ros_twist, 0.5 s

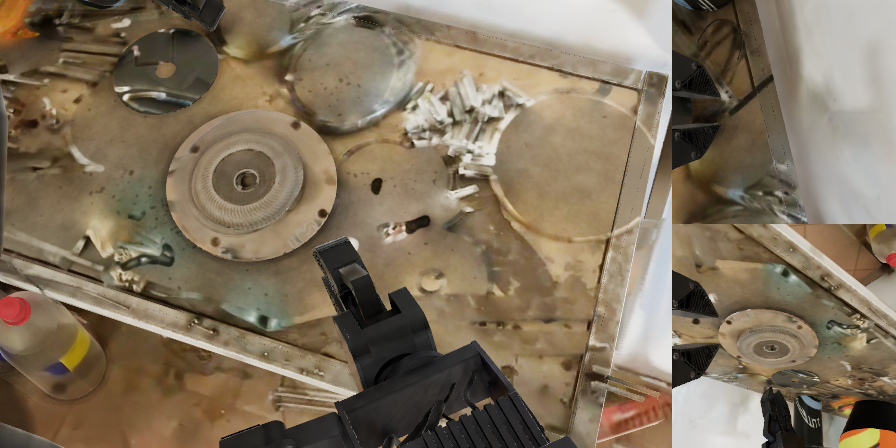R 285 -77 98, 61 53 -59, 44 39 81, 23. L 549 172 28, 37 -8 -93, -24 -97 -1, 24. Camera 66 -184 700, 38 18 -91, 32 -94 -5

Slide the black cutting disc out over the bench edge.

right_twist: {linear: {x: 0.000, y: 0.000, z: 0.000}, angular: {x: 0.00, y: 0.00, z: 0.00}}
right_gripper: {position: 0.024}
left_twist: {linear: {x: 0.000, y: 0.000, z: -0.022}, angular: {x: 0.00, y: 0.00, z: 0.00}}
left_gripper: {position: 0.023}
